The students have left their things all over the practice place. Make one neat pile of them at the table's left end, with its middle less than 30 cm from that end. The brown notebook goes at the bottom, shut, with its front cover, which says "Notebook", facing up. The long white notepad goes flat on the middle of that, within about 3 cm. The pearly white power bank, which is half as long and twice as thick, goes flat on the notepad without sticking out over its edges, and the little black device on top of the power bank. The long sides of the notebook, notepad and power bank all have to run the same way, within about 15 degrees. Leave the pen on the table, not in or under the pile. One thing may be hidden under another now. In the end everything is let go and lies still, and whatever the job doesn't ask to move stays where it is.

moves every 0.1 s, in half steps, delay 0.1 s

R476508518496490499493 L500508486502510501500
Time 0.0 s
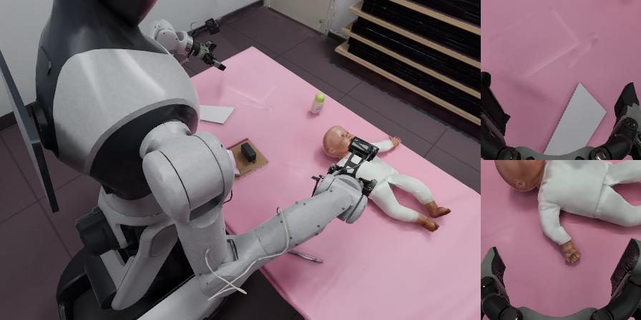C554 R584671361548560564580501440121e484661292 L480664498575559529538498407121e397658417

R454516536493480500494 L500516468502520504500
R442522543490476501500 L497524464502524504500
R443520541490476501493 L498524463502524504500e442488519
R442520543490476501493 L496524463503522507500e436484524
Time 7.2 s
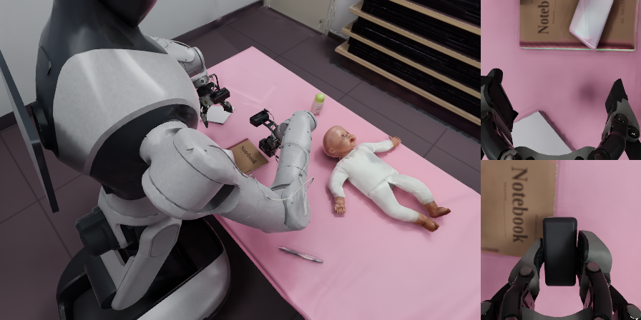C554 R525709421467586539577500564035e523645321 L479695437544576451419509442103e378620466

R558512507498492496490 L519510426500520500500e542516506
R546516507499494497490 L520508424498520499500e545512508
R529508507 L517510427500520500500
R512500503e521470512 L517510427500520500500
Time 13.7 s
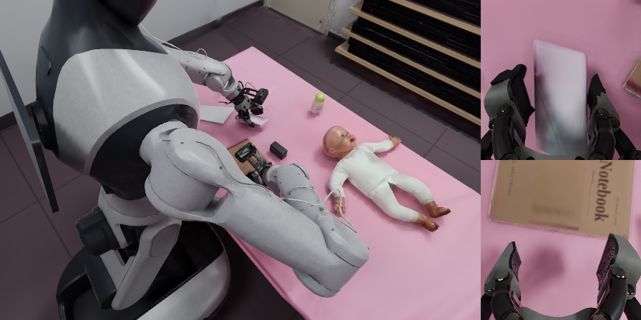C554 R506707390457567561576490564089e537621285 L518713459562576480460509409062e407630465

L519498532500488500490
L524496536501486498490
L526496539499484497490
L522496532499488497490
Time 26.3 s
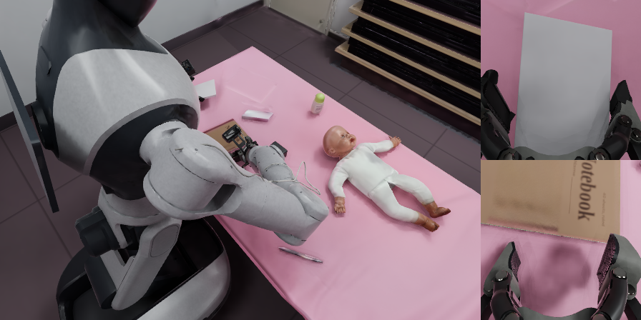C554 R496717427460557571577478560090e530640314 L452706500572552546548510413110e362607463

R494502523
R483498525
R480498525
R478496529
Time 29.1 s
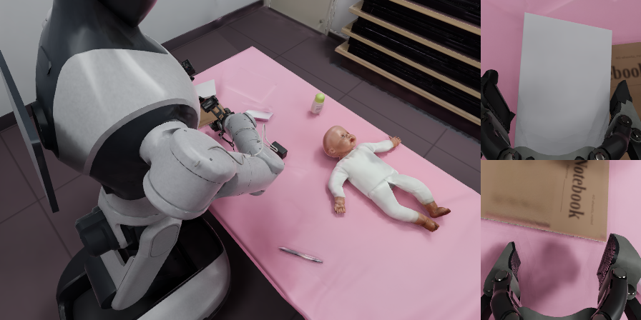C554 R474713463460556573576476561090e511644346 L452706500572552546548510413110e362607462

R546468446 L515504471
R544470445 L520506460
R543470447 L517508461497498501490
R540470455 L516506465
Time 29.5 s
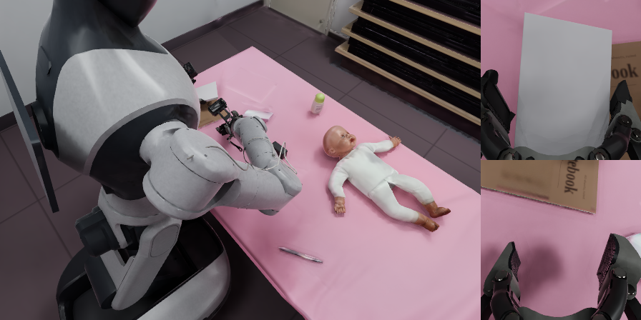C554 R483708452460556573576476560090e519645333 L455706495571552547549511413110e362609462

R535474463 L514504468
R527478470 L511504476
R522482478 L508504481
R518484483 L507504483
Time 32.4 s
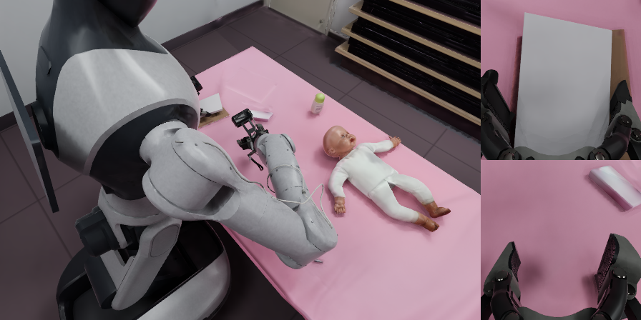C554 R506696423469557576585482549090e531637299 L459715484568553550554510416110e364621457

R545490441497516505500 L503512499
R546490439495514504500 L502508501
R547488440495514504500 L503502499
R549488441496516502500 L503500502
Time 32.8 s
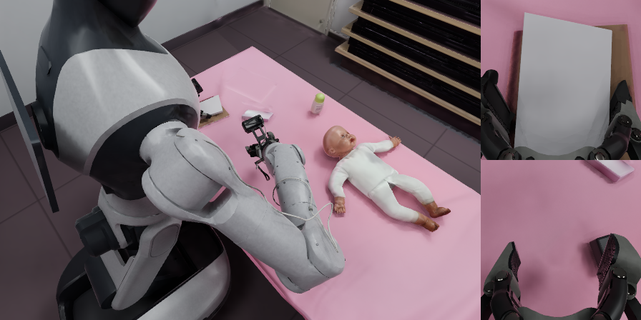C554 R515693411475558577590486540090e530633287 L459717484568553551555510417110e364623456

R549490441496516502500 L503500502500500500514
R547490437495516504500 L502500501500500500512
R547488440495516504500 L502500501500500500509
R547488440495514504500
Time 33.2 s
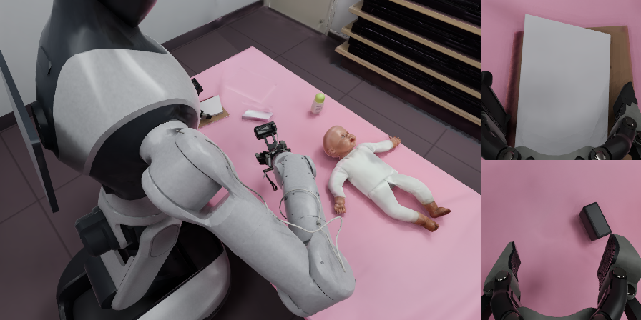C554 R524690400482560578595489531090e530625276 L460717484568553551555510417119e365623456

R547488440496514502500
R547488440496516502500e484462456
R547488440495516504500e485462458
R547490437495514504500
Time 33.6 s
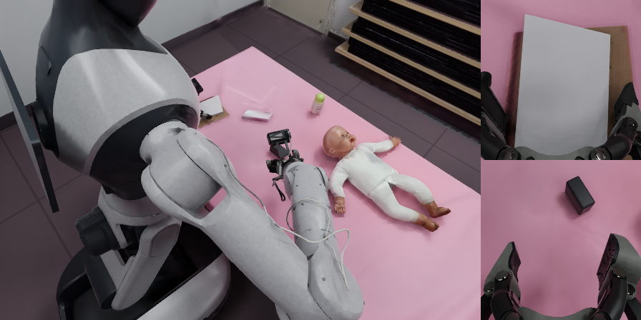C554 R533687388488561578597492521090e528617267 L460717484568553551555510417120e365623456

R546490439493514503500
R546490439493516503500 L506476499
R547488440495516504500 L510450499500502500500
R548488439495514504500 L512436501502504501500
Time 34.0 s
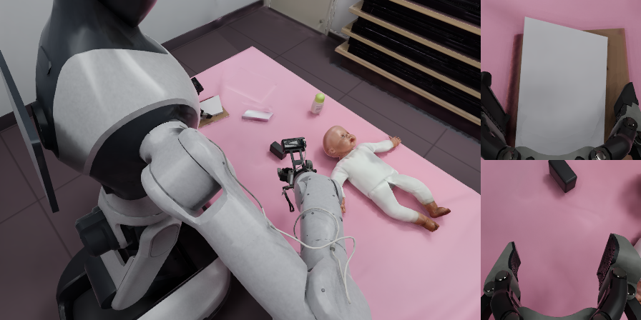C554 R542685377494563577599496511090e525608261 L460714484568553551555510417120e364622457

R543490447496512502500 L535456495501512503500
R538492454497512501500 L561472488499520504500
R532494459496510502500 L570476489499522504500
R528496461496510502500 L573482489499522504494
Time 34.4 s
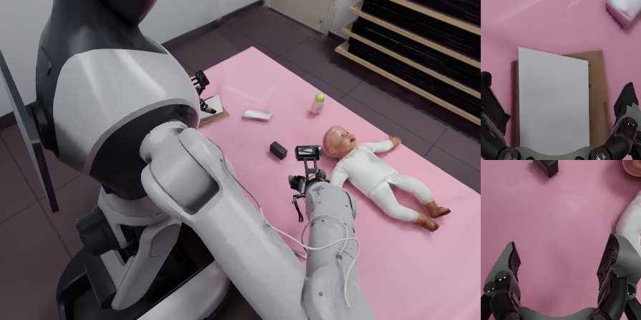C554 R550683367499565576600498503090e523600257 L469706482571556543545511412120e366617461

R527494467497508501500 L574490490499524504494
R523494470497508501500 L573494491501524506495
R516498480497506501500 L572494493501522506495e531528501
R511500488 L574494490499522504500e536530500
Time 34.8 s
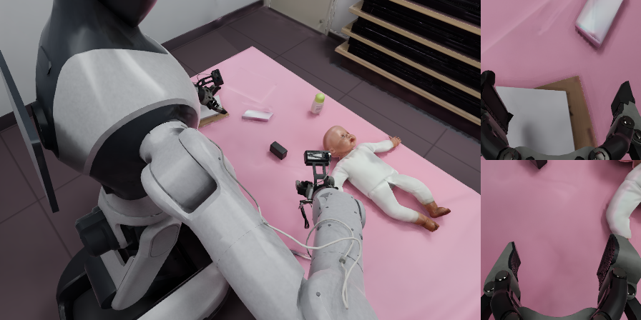C554 R554681361502566575600499498090e522596255 L483705479575559530528512405114e372620463

R507500493 L574492494501520503500
R503500495 L575490495502522504500
L573494491499524504500
L573494491499522504500
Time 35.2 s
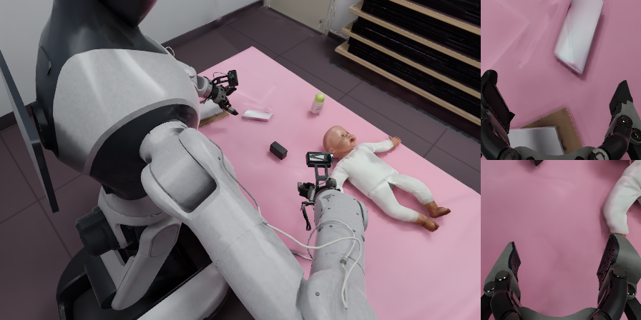C554 R555681360503567575600499497090e522595255 L498705476576563516511512401111e380626464

L572494493501522506492
L573494491499522504492
L565494496499518504495
L545494497501512503500
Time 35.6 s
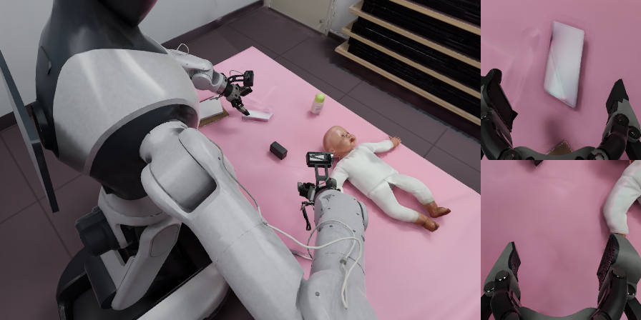C554 R555681360503567575600499497090e522595255 L512704474575566503494512401104e392629465

L537496496501510503500
L532500495501510503500
L531498497501510503500
L524498500501508503500
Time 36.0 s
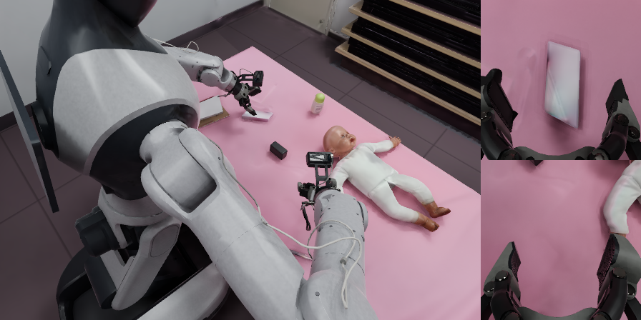C554 R555681360503567575600499497090e522595255 L520703473574567497485512402104e400630465

L520498499e519510493
L516500498500504500500e514510493
L507502497
L506500502499502502500
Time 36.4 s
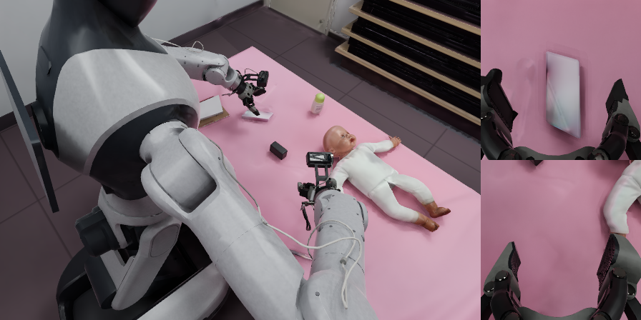C554 R555681360503567575600499497090e522595255 L523703472573568494481512402104e404631464

L513498499
L516498498500504500500
L512500496
L507500500
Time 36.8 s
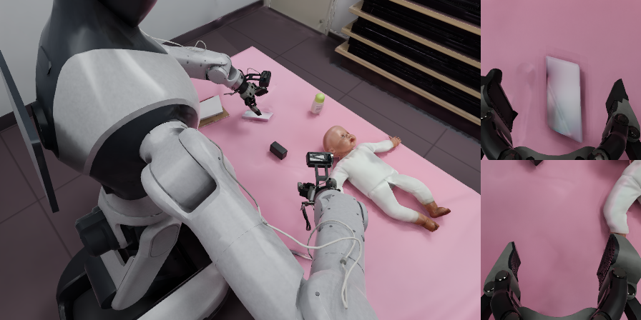C554 R555681360503567575600499497090e522595255 L525703472572569492479511403104e406631464

hold
hold
hold
L499530502
L501560503500496500500
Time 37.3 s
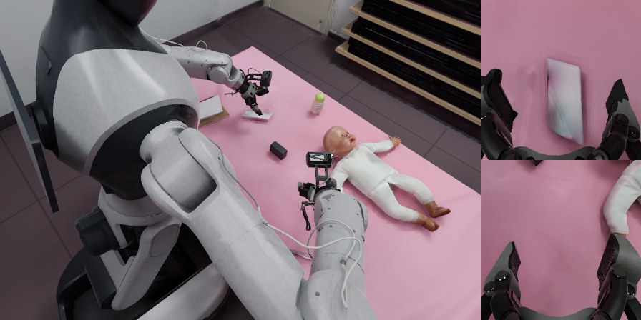C554 R555681360503567575600499497090e522595255 L526704472573568492479511403104e408632464

L497568501
L497560498
L497548501
L496544499
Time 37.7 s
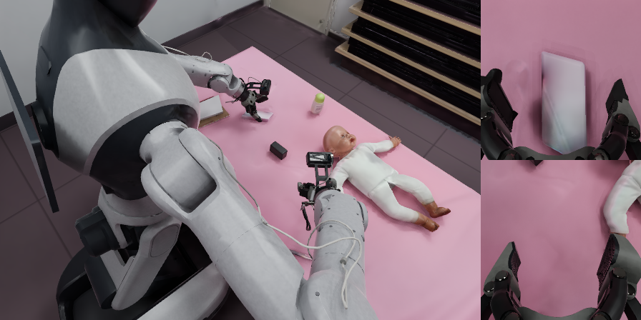C554 R555681360503567575600499497090e522595255 L526715473573568494481512403104e412635460

L497530498
L497520498
L498508499499500502460
L498504499499500502460
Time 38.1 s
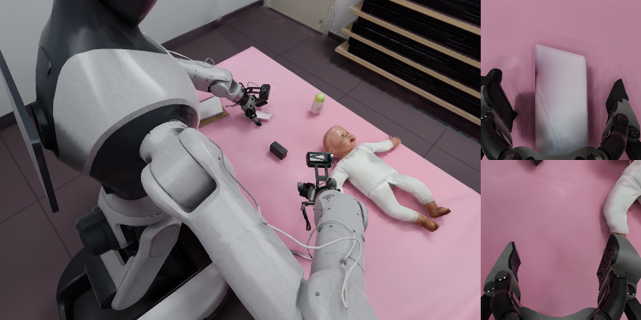C554 R555681360503567575600499497090e522595255 L526720473572569494481511403098e414637459

L501500498500500500460
L499502502500498500466
L498502499500500500477
L498502499500500500477
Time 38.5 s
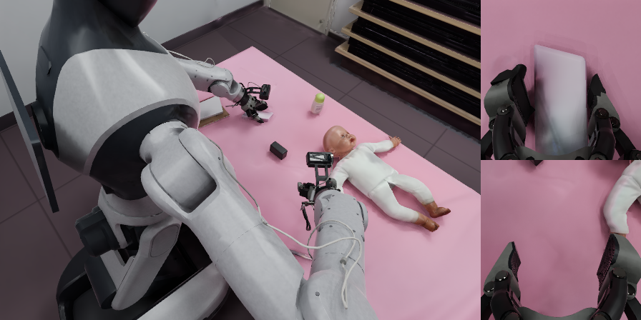C554 R555681360503567575600499497090e522595255 L526720473572569493480511403062e414637459

L498502499500500500477
L489470502500496500490
L479436503500494500490
L462436510499486497490
L446458512501480496490e419494506
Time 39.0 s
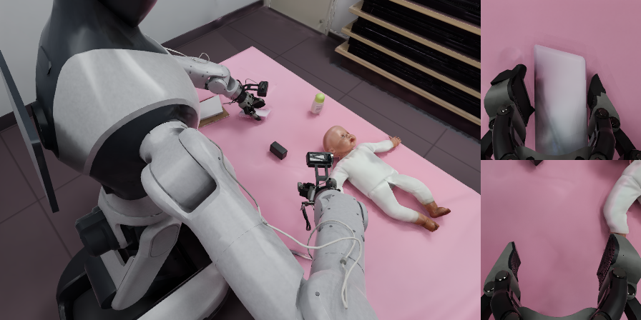C554 R555681360503567575600499497090e522595255 L522714473572570497485511402062e407635461

L430482508500482500490e420498497
L431486509498480499490
L433486513499478497490
L431490509501480498490
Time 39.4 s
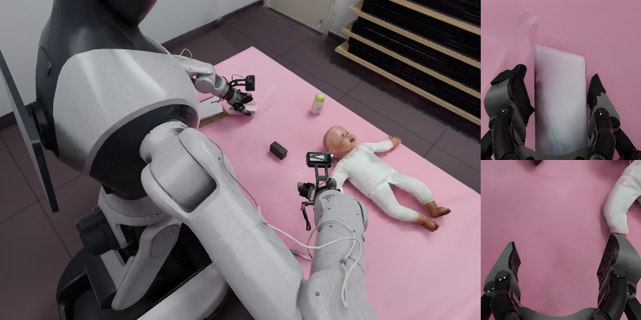C554 R555681360503567575600499497090e522595255 L509711476572569508500511401062e392633461

L431490509501480498490
L433488510499480497490
L433490510498480499490
L432490512500480500490
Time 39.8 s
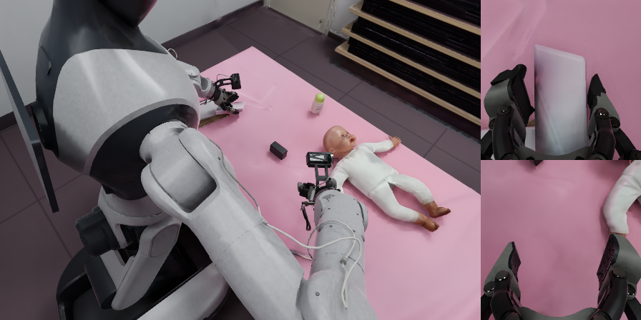C554 R555681360503567575600499497090e522595255 L494710478570569519515511402062e379629461

L432490512501480498490
L432490512501480498490
L430492511500480500490
L433490510499480497490
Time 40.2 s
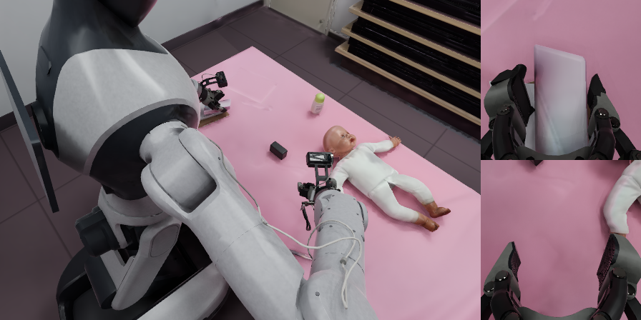C554 R555681360503567575600499497090e522595255 L479709480566570529530511405062e370623460

L441492509501482498490e463476490
L459494507500488500490e475484490
L469494506501490498490
L473492511501490498490
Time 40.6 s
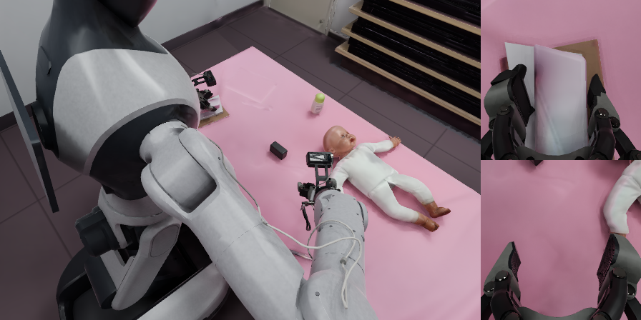C554 R555681360503567575600499497090e522595255 L468709481562570537541511410062e364618459

L475496505500492500490
L481492507501494498490
L487492506501496498490
L490494508501496498490
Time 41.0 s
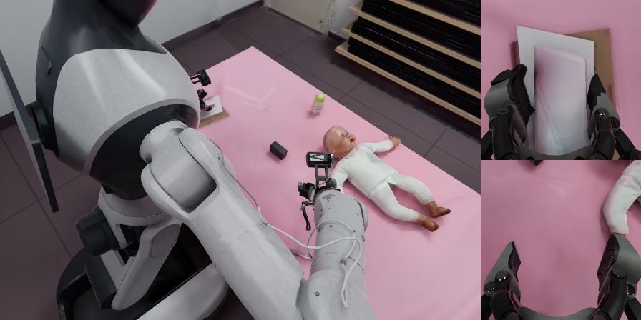C554 R555681360503567575600499497090e522595255 L462709482559570540546511412062e362616459

L498494506
L499498504
L501500506502498497490
L498504506
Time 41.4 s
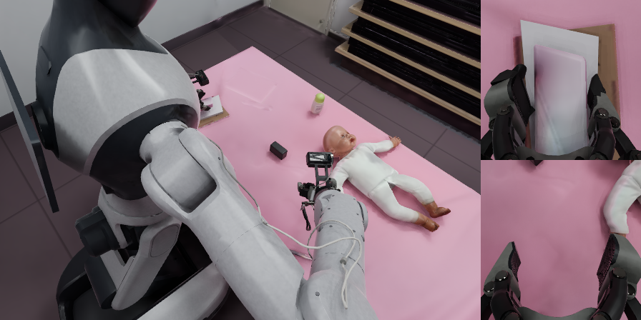C554 R555681360503567575600499497090e522595255 L460709483559570541548511413062e361615458

L499506504
L501502503
L503498502
L505494503
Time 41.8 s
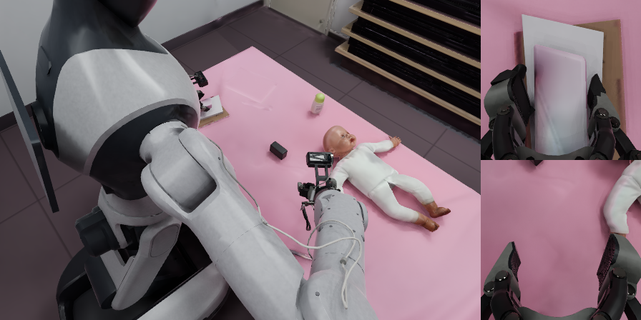C554 R555681360503567575600499497090e522595255 L459711483559569542548511413062e361616458

L505494503
L506494502
L506494502
L506494502
L505496503
L503496502
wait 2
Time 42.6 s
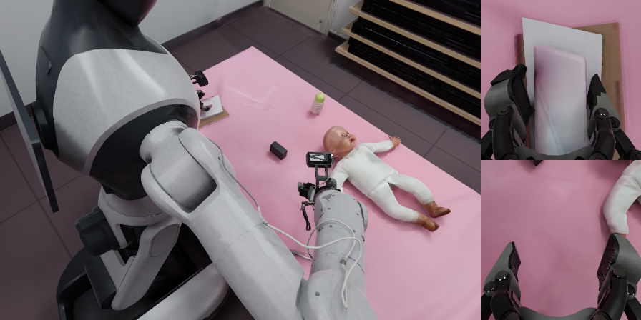C554 R555681360503567575600499497090e522595255 L460711483559569542548511413062e361616458

hold
L502512501500496500490
L505526503
L503526499
L498516499
L498508499499498502527
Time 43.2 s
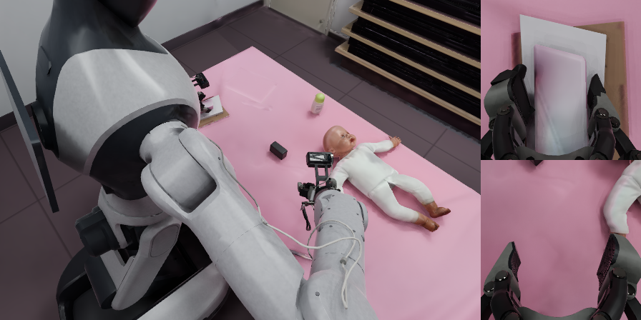C554 R555681360503567575600499497090e522595255 L460714484559569543550511414062e362619457

L499504497499498502527
L499502497500500500522
L498504496500500500505
L496506495
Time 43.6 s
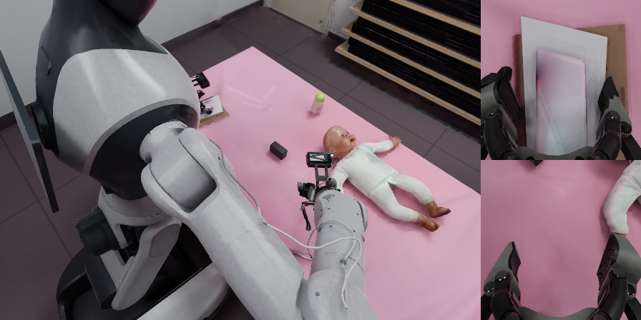C554 R555681360503567575600499497090e522595255 L461714484559568544550512414088e362620456

L496506495
L497504498
L499464497
L502422497499502502500
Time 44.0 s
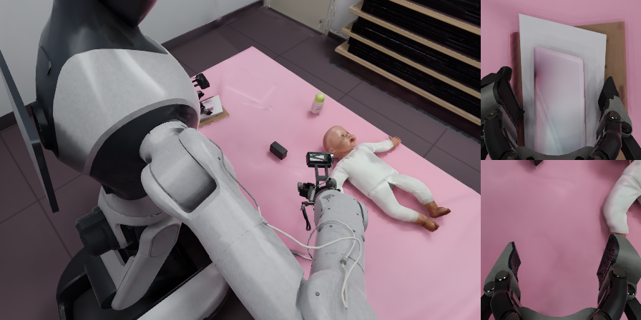C554 R555681360503567575600499497090e522595255 L460713483558569543551511414088e362619457

L527420485501512503500
L546444468500522507500
L558468457500526507500
L562480458500526507500
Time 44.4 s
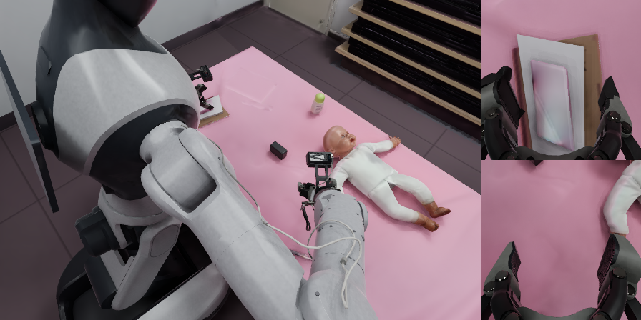C554 R555681360503567575600499497090e522595255 L466701479559572537541513410088e362612461

L563492453497526508500
L565492454500526507500
L562494458500526507495
L562496455498526506495e537546496
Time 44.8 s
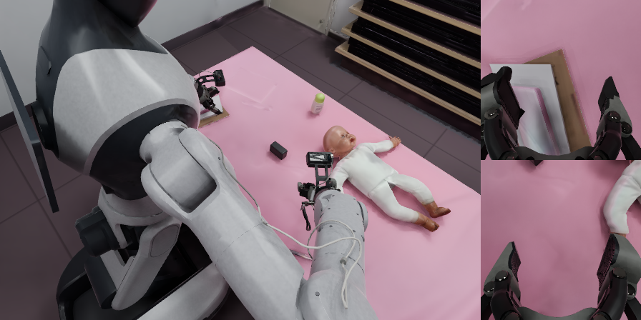C554 R555681360503567575600499497090e522595255 L477700469559577525522514403087e368619462

L562496458500526507495e541548493
L562496458500524507500
L564494459500524507500
L563496456499526509500
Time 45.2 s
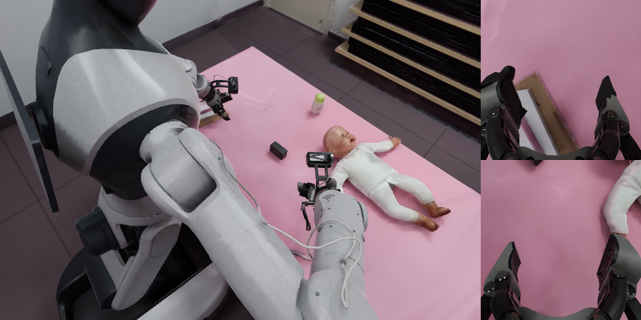C554 R555681360503567575600499497090e522595255 L488701460557581513502515401082e377627461

L565494457500526507500
L565494457500526507500
L562496455499526509494
L562496458500526507494
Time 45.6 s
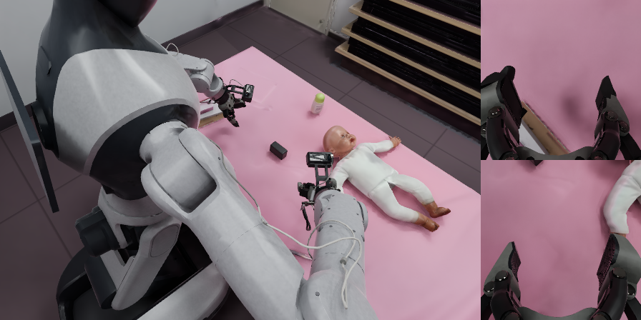C554 R555681360503567575600499497090e522595255 L500701450552585502482513403081e390633461

L563496456498526506495
L562496455499526509500
L562496455499526509500e582518483
L562494455499526509500e582514478
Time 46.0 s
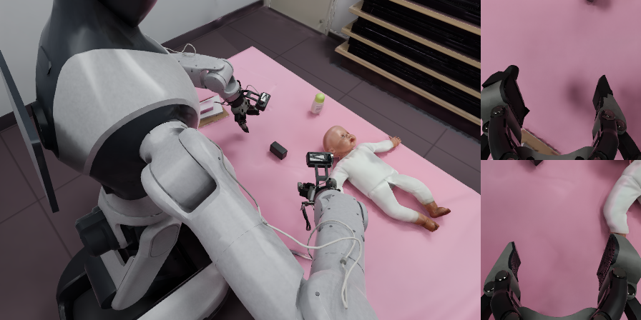C554 R555681360503567575600499497090e522595255 L512701441546589491462511408076e405637459

L562496458499524509500
L562494458499526509500
L562496455499526509495
L559496458500524507495
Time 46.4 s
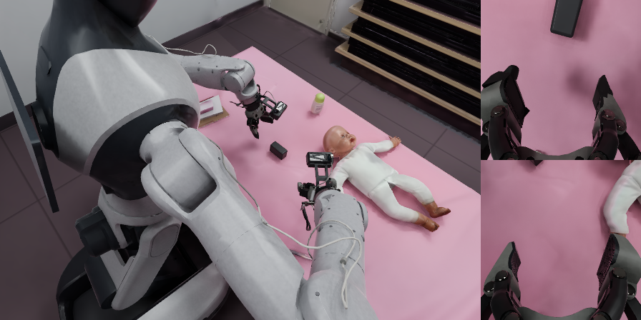C554 R555681360503567575600499497090e522595255 L523701431536591483445506417075e422638455

L537496474499514504500
L531498480499512504500
L529500478501514506500
L532496473499514504500
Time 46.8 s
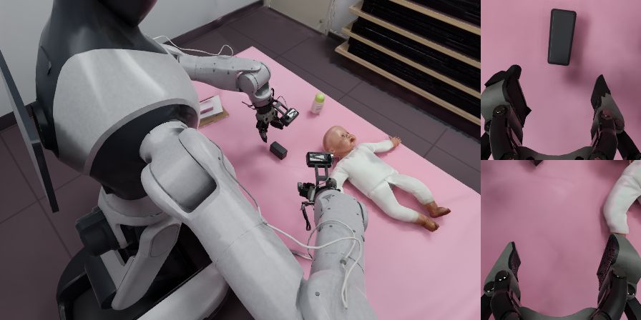C554 R555681360503567575600499497090e522595255 L531701426530593478435503424072e434635451

L525498481499510504500
L516498491
L513498492500506500500
L513498492499506502500
